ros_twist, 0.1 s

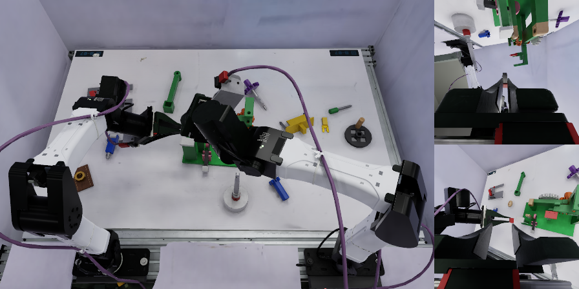R 277 76 300, 83 39 -39, 15 -84 -53, 43. L 302 122 207, 11 -78 -61, 99 2 16, 9. Camera -155 3 955, 48 2 -88, 0 -100 -2

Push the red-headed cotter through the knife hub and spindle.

right_twist: {linear: {x: 0.000, y: 0.000, z: 0.000}, angular: {x: 0.00, y: 0.00, z: 0.00}}
right_gripper: {position: 0.043}
left_twist: {linear: {x: 0.008, y: 0.003, z: 0.011}, angular: {x: -0.08, y: 0.08, z: 0.06}}
left_gripper: {position: 0.000}
